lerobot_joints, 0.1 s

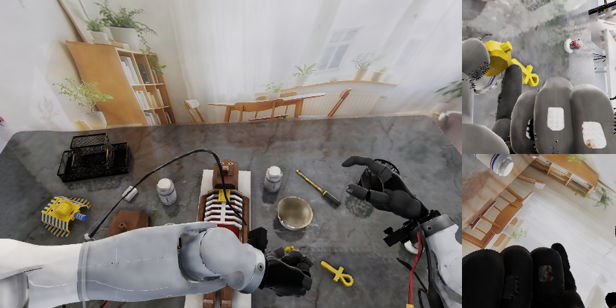R joints -108 -55 99 -96 1 -26 11, 437 -269 229, 24 97 7, -97 23 13, 59, tips -35 -112 221, -17 -182 209, -6 -114 116, 1 -118 100, 4 -112 83. L joints 42 -67 2 -96 146 -18 22, 328 -152 91, 71 -20 -67, -39 -91 -14, 25, tips -13 151 194, -5 175 186, -14 134 98, -5 130 90, 3 129 80. Camera 98 -12 714, 66 -1 -75, -1 -100 0
{"right_j1.pos": -107.8, "right_j2.pos": -54.8, "right_j3.pos": 98.8, "right_j4.pos": -95.6, "right_j5.pos": 1.2, "right_j6.pos": -26.3, "right_j7.pos": 11.3, "right_grip.pos": 62, "right_thumb_x.pos": -35.2, "right_thumb_y.pos": -112.1, "right_thumb_z.pos": 220.6, "right_index_x.pos": -17.3, "right_index_y.pos": -182.4, "right_index_z.pos": 208.7, "right_middle_x.pos": -5.8, "right_middle_y.pos": -114.2, "right_middle_z.pos": 116.0, "right_ring_x.pos": 1.1, "right_ring_y.pos": -117.6, "right_ring_z.pos": 99.7, "right_little_x.pos": 3.9, "right_little_y.pos": -112.4, "right_little_z.pos": 82.8, "left_j1.pos": 41.5, "left_j2.pos": -66.5, "left_j3.pos": 1.7, "left_j4.pos": -95.5, "left_j5.pos": 146.1, "left_j6.pos": -18.5, "left_j7.pos": 22.2, "left_grip.pos": 27, "left_thumb_x.pos": -13.2, "left_thumb_y.pos": 151.0, "left_thumb_z.pos": 194.3, "left_index_x.pos": -4.9, "left_index_y.pos": 174.6, "left_index_z.pos": 186.2, "left_middle_x.pos": -13.5, "left_middle_y.pos": 134.3, "left_middle_z.pos": 98.1, "left_ring_x.pos": -4.9, "left_ring_y.pos": 129.9, "left_ring_z.pos": 90.4, "left_little_x.pos": 3.1, "left_little_y.pos": 128.6, "left_little_z.pos": 80.3}

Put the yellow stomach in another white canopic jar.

{"right_j1.pos": -107.8, "right_j2.pos": -54.8, "right_j3.pos": 98.8, "right_j4.pos": -95.6, "right_j5.pos": 1.2, "right_j6.pos": -26.3, "right_j7.pos": 11.3, "right_grip.pos": 63, "right_thumb_x.pos": -35.1, "right_thumb_y.pos": -112.1, "right_thumb_z.pos": 220.6, "right_index_x.pos": -16.6, "right_index_y.pos": -181.6, "right_index_z.pos": 208.5, "right_middle_x.pos": -5.8, "right_middle_y.pos": -114.2, "right_middle_z.pos": 115.9, "right_ring_x.pos": 1.1, "right_ring_y.pos": -117.6, "right_ring_z.pos": 99.7, "right_little_x.pos": 3.9, "right_little_y.pos": -112.4, "right_little_z.pos": 82.8, "left_j1.pos": 42.0, "left_j2.pos": -66.8, "left_j3.pos": 2.1, "left_j4.pos": -94.8, "left_j5.pos": 146.4, "left_j6.pos": -17.8, "left_j7.pos": 21.9, "left_grip.pos": 5, "left_thumb_x.pos": -13.8, "left_thumb_y.pos": 150.6, "left_thumb_z.pos": 194.6, "left_index_x.pos": -5.1, "left_index_y.pos": 174.9, "left_index_z.pos": 186.4, "left_middle_x.pos": -13.5, "left_middle_y.pos": 134.3, "left_middle_z.pos": 98.2, "left_ring_x.pos": -4.9, "left_ring_y.pos": 129.9, "left_ring_z.pos": 90.4, "left_little_x.pos": 3.1, "left_little_y.pos": 128.6, "left_little_z.pos": 80.3}
